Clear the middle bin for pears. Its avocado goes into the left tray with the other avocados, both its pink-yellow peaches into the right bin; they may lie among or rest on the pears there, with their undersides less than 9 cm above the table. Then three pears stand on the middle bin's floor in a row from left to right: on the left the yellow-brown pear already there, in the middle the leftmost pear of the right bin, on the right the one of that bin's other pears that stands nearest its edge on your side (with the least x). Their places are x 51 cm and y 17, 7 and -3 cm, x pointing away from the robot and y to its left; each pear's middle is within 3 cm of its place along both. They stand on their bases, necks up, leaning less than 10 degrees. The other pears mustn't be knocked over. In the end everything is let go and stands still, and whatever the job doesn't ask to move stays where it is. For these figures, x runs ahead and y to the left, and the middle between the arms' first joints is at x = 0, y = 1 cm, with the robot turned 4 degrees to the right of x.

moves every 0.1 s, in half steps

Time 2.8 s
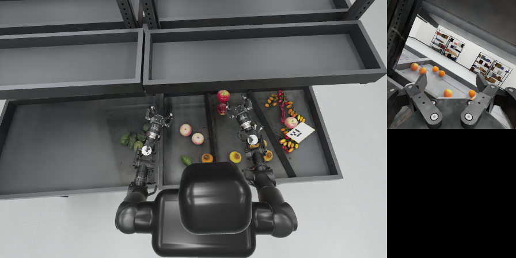C568 R554742402464488592584453527088e578729284 L457739387531479592408471525088e433739266

L507520484500502502500
L514538469498504504500
L523568449491514522500
L529578437488526537500
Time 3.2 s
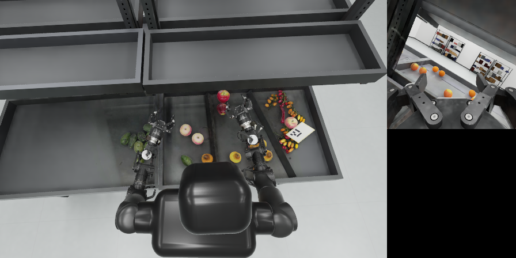C568 R554742402464488592584453527088e578729284 L461748380541485590414462533088e431739262

L521574439484532543500e427482476
L519568445484534545500e424474488
L514560451486534547500
L514556455486534547500
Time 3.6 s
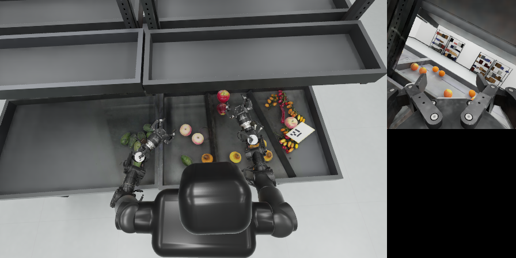C568 R554742402464488592584453527088e578729284 L466763368563513577441443558088e418735260

L514550457486534547500
L514546461488534547500
L514546461488534547500
L514544463486534545500
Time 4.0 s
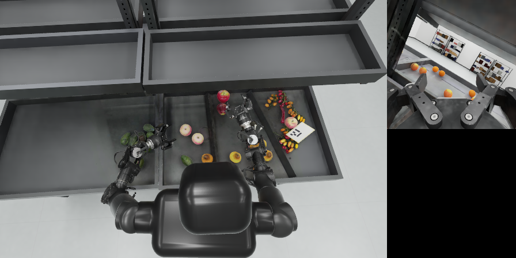C568 R554742402464488592584453527088e578729284 L470775359570545556480437575088e411729264

L516542463486534545500e467452550
L516542463488536545500e473448559
L512542465490536548495
L514542467488534545495
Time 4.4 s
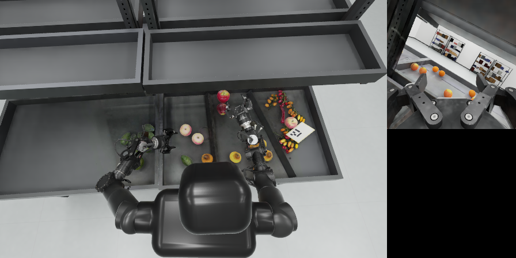C568 R554742402464488592584453527088e578729284 L473786349561572532521446582085e408720275

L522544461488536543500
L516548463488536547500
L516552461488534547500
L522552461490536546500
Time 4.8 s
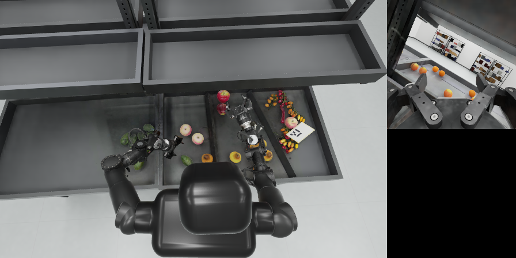C568 R554742402464488592584453527088e578729284 L476799337538592509556470577083e415709291

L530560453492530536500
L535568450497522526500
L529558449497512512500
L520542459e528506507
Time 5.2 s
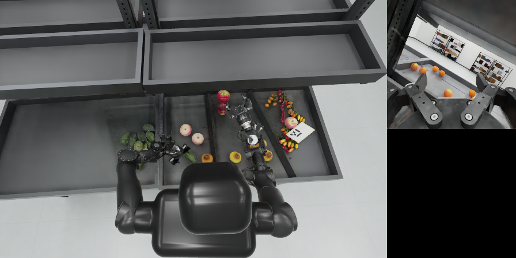C568 R554742402464488592584453527088e578729284 L482811327525597502569481570083e426709298

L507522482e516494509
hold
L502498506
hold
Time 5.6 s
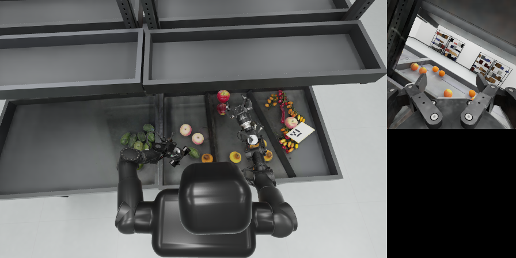C568 R554742402464488592584453527088e578729284 L482813326525597502569481570083e428709299

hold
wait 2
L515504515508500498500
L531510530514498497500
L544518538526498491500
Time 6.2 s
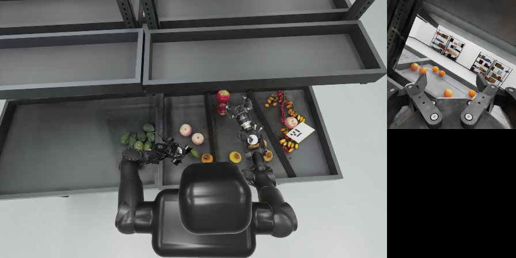C568 R554742402464488592584453527088e578729284 L487814332527596511568473568083e431711299

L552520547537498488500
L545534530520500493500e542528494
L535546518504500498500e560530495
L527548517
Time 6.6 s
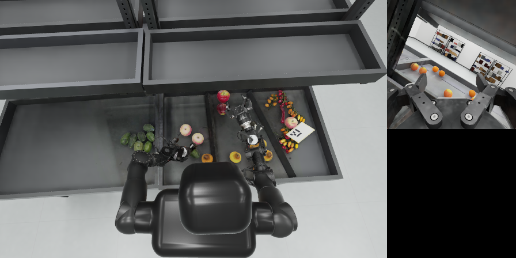C568 R554742402464488592584453527088e578729284 L495821340531592524566461564083e439716297

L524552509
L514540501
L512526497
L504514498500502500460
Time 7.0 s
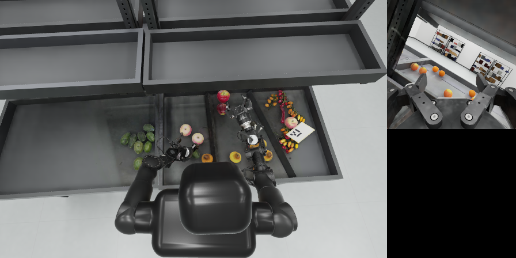C568 R554742402464488592584453527088e578729284 L497828341531592524566461564077e448722294

L502506496500500498460
L500502496500500500460
L498504496498500500460
L498504496498500500460
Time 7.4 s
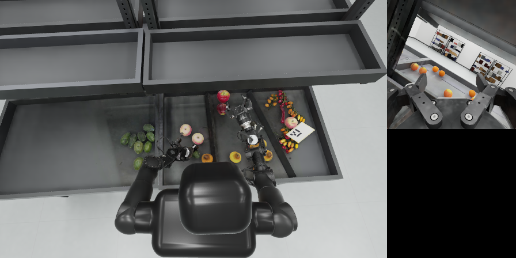C568 R554742402464488592584453527088e578729284 L498828342532592525566460564057e448722294

L498504494498500500460
L496474492
L494446492
L492436502
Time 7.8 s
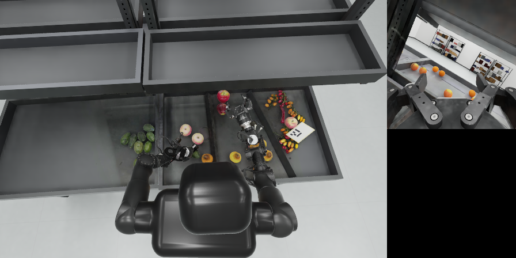C568 R554742402464488592584453527088e578729284 L497821340531592524566461564057e442718296

L492442502
L496468500
L498490502
hold
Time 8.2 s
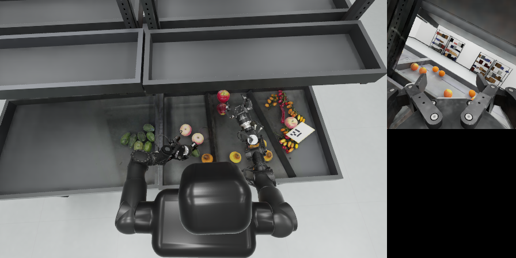C568 R554742402464488592584453527088e578729284 L497816340532592524566460564057e436714298

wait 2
L472492491500492502490
L449484483500484502490
L411478476500468500490
L388472466500456498490
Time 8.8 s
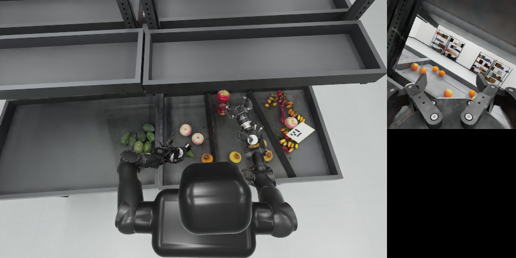C568 R554742402464488592584453527088e578729284 L484811337527592530554460574057e425712295

L374474462498446500490
L378476462498440500490
L386480462498440500490
L390484461498440500490
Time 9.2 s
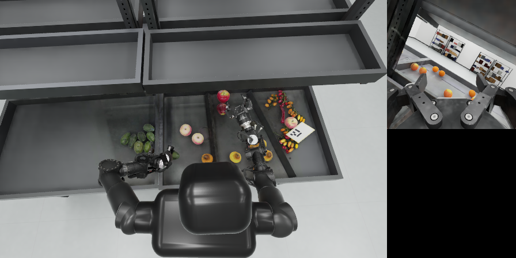C568 R554742402464488592584453527088e578729284 L460806331512592538517460590057e408709286

L394486463498440500490
L394488461498440500490
L379476478504434504490e475430517
L365476477504430506490e467450486
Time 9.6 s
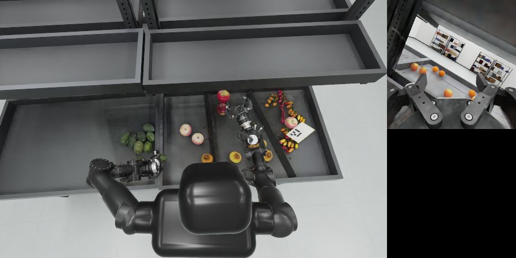C568 R554742402464488592584453527088e578729284 L440804323496592539477462589057e401701284

L365482469502432504490
L377490468500438502490
L376502460498440500490
L368508455500442502490
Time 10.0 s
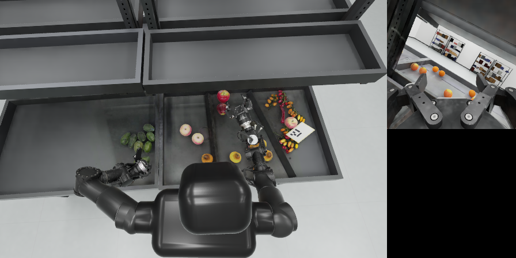C568 R554742402464488592584453527088e578729284 L415802317479592533440461570057e393697275

L360522455500454504490e476476465
L364534455498466502490e483480475
L380558464498484504490
L397582471
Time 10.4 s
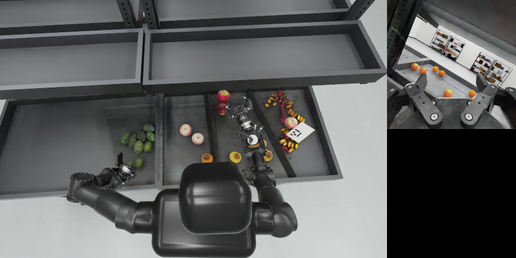C568 R554742402464488592584453527088e578729284 L389812310472592529428461557057e391696270

L443590473
L475584483
L500562492
L502538490
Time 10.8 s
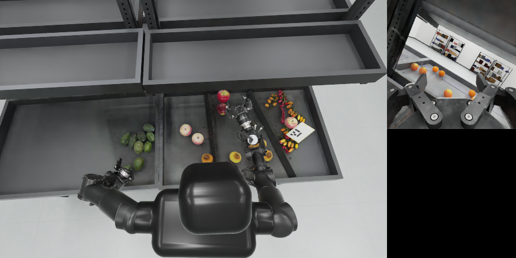C568 R554742402464488592584453527088e578729284 L384826308472592528428461557057e395706271

L502516496500500500514
L502506496500500500513
L500502498500500500510
hold
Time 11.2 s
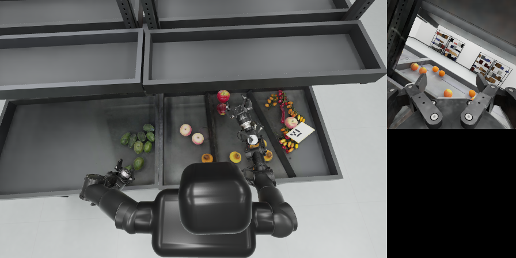C568 R554742402464488592584453527088e578729284 L384827308471592528428461557068e395707271

hold
hold
L504474492
L509448488
L544434500500500498500
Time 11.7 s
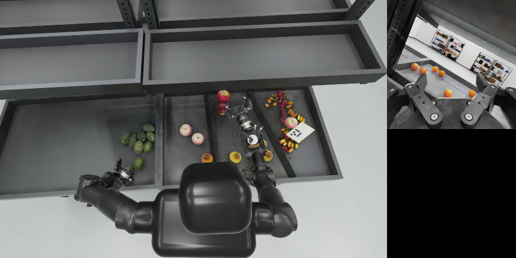C568 R554742402464488592584453527088e578729284 L386820306471592527428461557068e393703270

L584432508502502496500
L621448518503508488500
L633462519503512482500
L641470525503514478500
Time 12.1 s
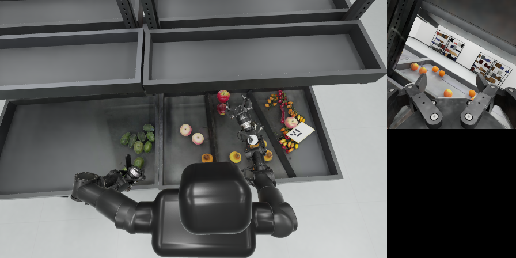C568 R554742402464488592584453527088e578729284 L410811309481594530428467560068e392699271

L643474523503516476500
L643474525503518474500
L643476521503518472500
L643476523503518470500
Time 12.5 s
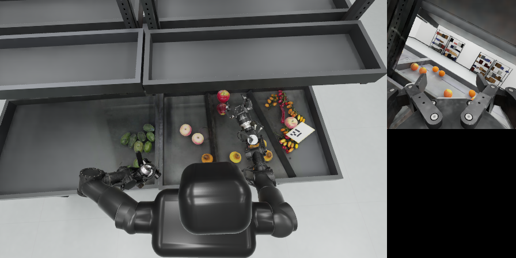C568 R554742402464488592584453527088e578729284 L439806313503595532430479568068e396701276

L645478521503520470500
L643478525503520470495
L645480523503520470495
L643480525505518474495
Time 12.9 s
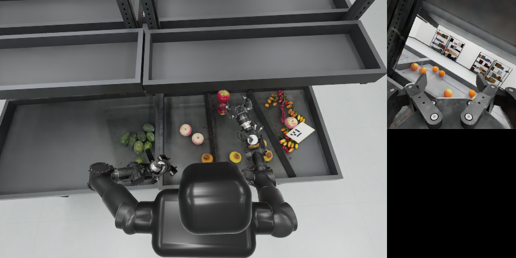C568 R554742402464488592584453527088e578729284 L469802318527591533437491577064e403706283

L643482523503516476500
L645484523503514478500
L643486525503512480500
L637492521501510486500
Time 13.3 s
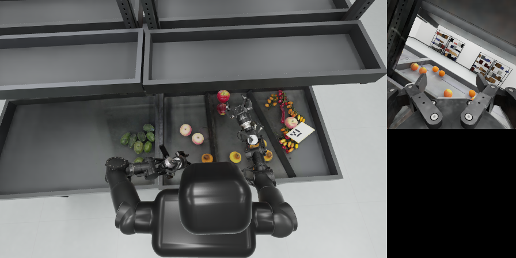C568 R554742402464488592584453527088e578729284 L497799323543585531443499582062e416713290

L627494522500506492500
L595500517
L563506513
L528508505
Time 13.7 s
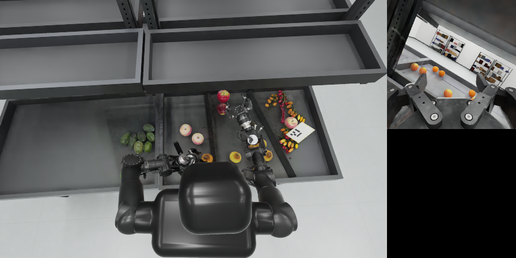C568 R554742402464488592584453527088e578729284 L514800326545584530445500583062e429717294

L512500501
Le504492506
hold
hold
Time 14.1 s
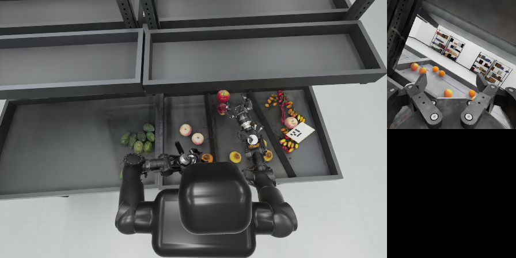C568 R554742402464488592584453527088e578729284 L515800326546584530445500583062e431717295

hold
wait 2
L512524509
L523546515
L531558516
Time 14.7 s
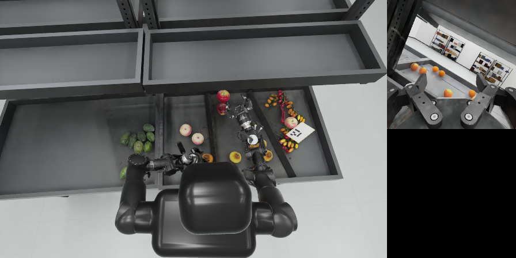C568 R554742402464488592584453527088e578729284 L517806329545584531445500583062e436719295

L535562516
L527546511
L520528503
L508512500500500500460
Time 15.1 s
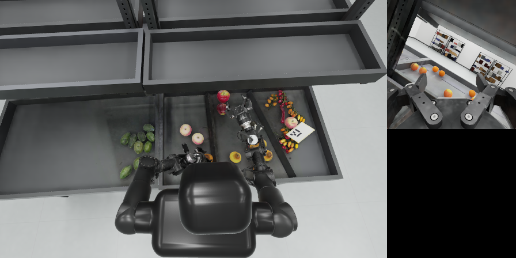C568 R554742402464488592584453527088e578729284 L522814332545584531445500583056e445722293

L502504496500500500460
L500502498500500500460
L502502496500500500469
L500502496500500500472
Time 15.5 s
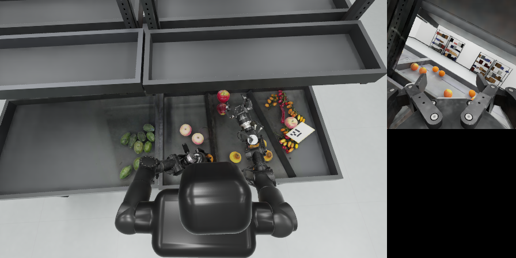C568 R554742402464488592584453527088e578729284 L522814332545584531444499583028e446722293

L500502496500500500473
L500502496498502500473
L498480496
L498458496
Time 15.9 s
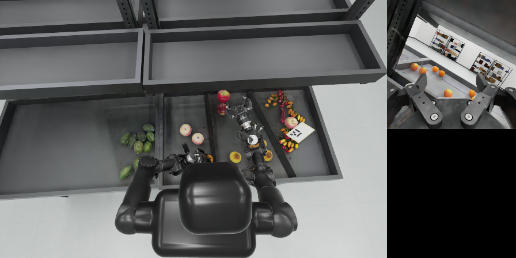C568 R554742402464488592584453527088e578729284 L522812331545584530445500584028e444721294

L498434502
L496424500
L496436502502500500475
L496452502502500500492
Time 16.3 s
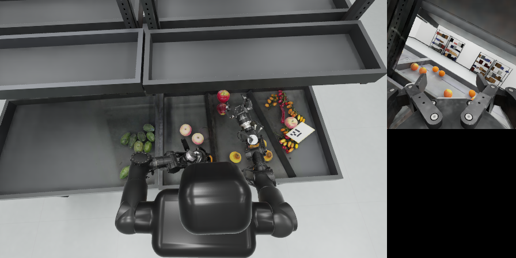C568 R554742402464488592584453527088e578729284 L522799330545584530445500583000e438717297

L498476500
L500500500
L500500500
hold
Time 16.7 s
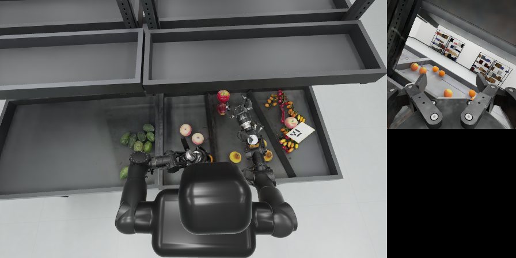C568 R554742402464488592584453527088e578729284 L521797331545584531445499583000e437716297

hold
hold
hold
L479498485500500500540
L460498468500500500540
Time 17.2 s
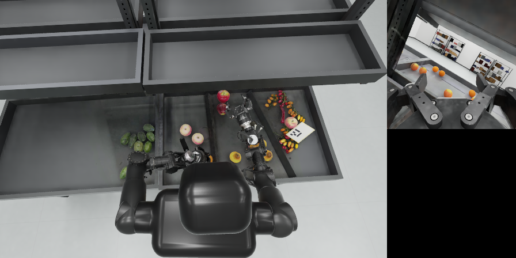C568 R554742402464488592584453527088e578729284 L519796329545584531445499583020e435716297

L452502462498500500540
L456500464498500500532
L473500481500498500520e476488499
L490502494500500500509e496490506
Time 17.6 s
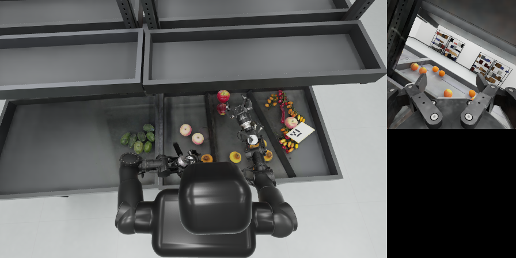C568 R554742402464488592584453527088e578729284 L512796323545584530444500583061e428715295

hold
hold
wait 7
L506520508
L513540517
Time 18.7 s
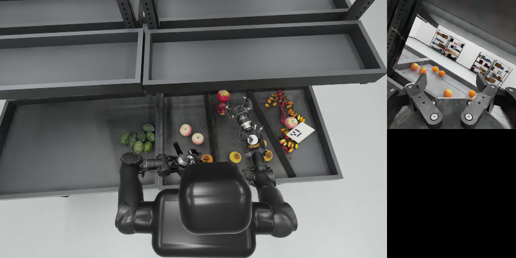C568 R554742402464488592584453527088e578729284 L513799325545584531445499583061e429715295

L521554517
L529560517
L529556515
L529550511
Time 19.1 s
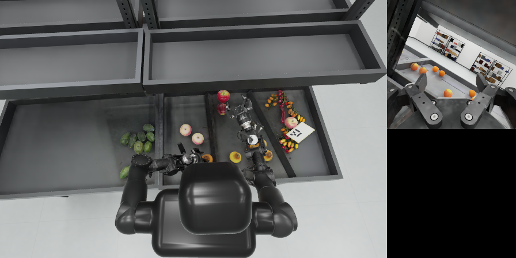C568 R554742402464488592584453527088e578729284 L517810330545584531445499583062e438720295

L522534507
L516522503
L508510500500500500460
L504504496500500500460
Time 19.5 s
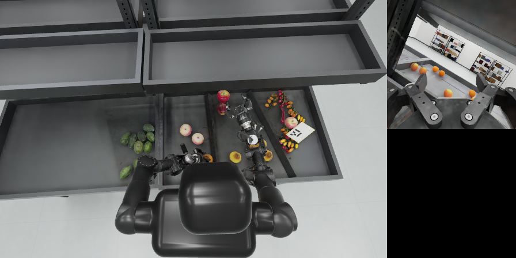C568 R554742402464488592584453527088e578729284 L520814331545584531445499583041e443721294

L502500496500500500460
L502500496500500500468
L502500496498500500470
L502500496498500500470
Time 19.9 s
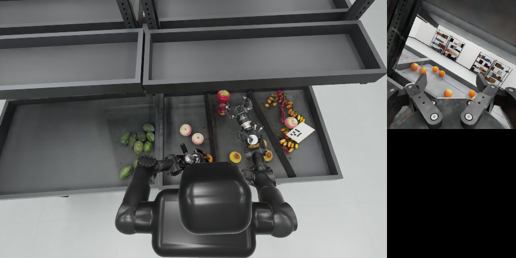C568 R554742402464488592584453527088e578729284 L520814331545584531445499583030e443722294

L502500498500500498470
hold
hold
L502500496
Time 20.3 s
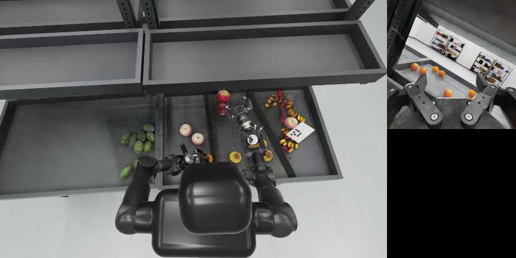C568 R554742402464488592584453527088e578729284 L520814330546583531445499583030e443722294

L502500496
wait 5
L500496500
L500492500
L500484502
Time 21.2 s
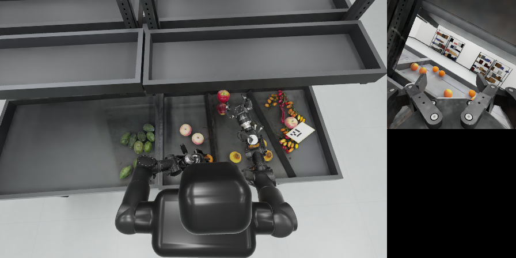C568 R554742402464488592584453527088e578729284 L520813330546584530445500584030e443721294

L500476504
L500484504
L500494504
hold
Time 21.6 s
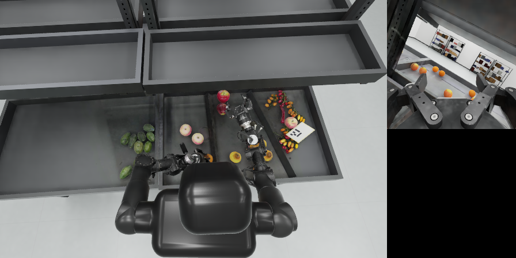C568 R554742402464488592584453527088e578729284 L520811330546583531445500584030e441720295

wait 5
L495474512504498504490
L491448522506498506490
L477430563516500509490
L459426596525500515490
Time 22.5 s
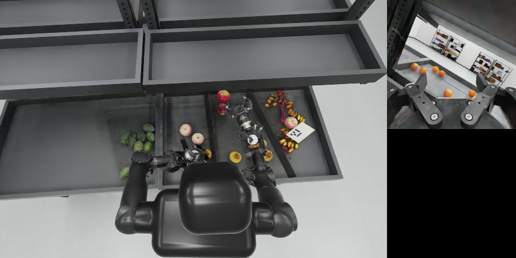C568 R554742402464488592584453527088e578729284 L516800338540584537444490583030e439715298

L448432622529498517490
L450442628529498517490
L443462633521498513490
L443478631512498507490
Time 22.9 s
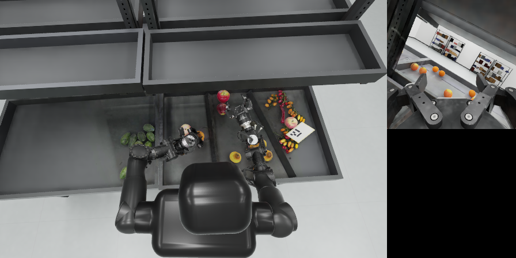C568 R554742402464488592584453527088e578729284 L505791364532580551446472579030e440707303

L453504606506498504490
L468524575
L488534531
L498534508
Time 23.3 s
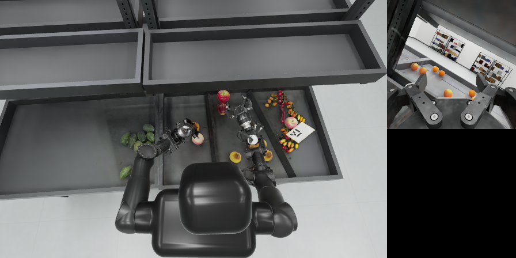C568 R554742402464488592584453527088e578729284 L500795377530579553445469578030e446707303

L509524482
L513510471500502500490
L520504461498504500490
L518504457498506500490
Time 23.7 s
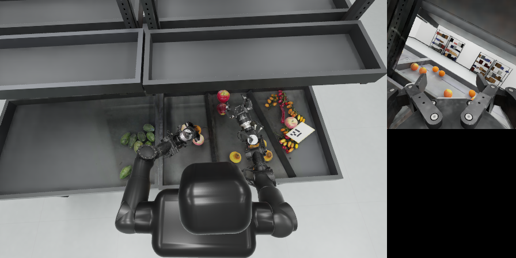C568 R554742402464488592584453527088e578729284 L503796372531579552447469579030e446709302

L520504451498506500490
L518504451498504500490
L522504451498506500490
L520504451500506500490
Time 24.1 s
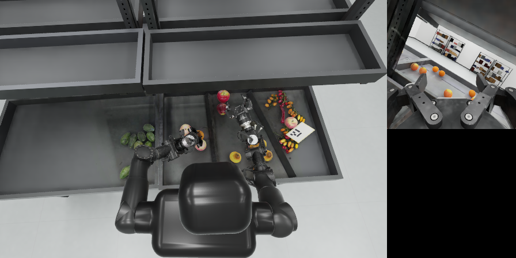C568 R554742402464488592584453527088e578729284 L507796362533579551450469581030e442709302

L518504455500506500490e486514491
L518504457
L514504465498502500490
L511504473498504498490
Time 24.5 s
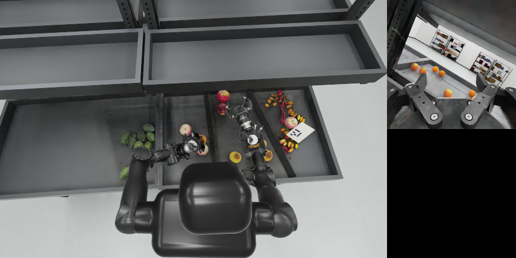C568 R554742402464488592584453527088e578729284 L511796355535579550452469582030e440711301

L503492488
L498478500
L498472506
L498474508
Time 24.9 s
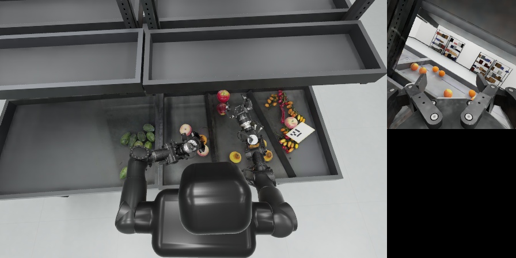C568 R554742402464488592584453527088e578729284 L511793354536580549453470583030e439709302

L498488504
L498496504e502490506
Le504492504
hold
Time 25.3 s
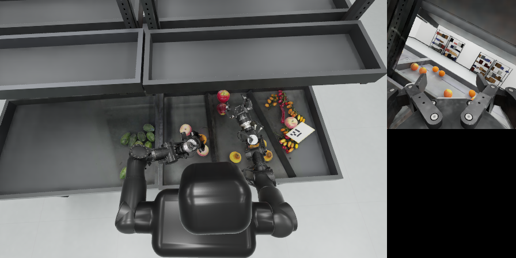C568 R554742402464488592584453527088e578729284 L511792355535580549453470583030e438708302

hold
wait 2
L487500515502490494490
L474498533505482488490
L460502546505470478490
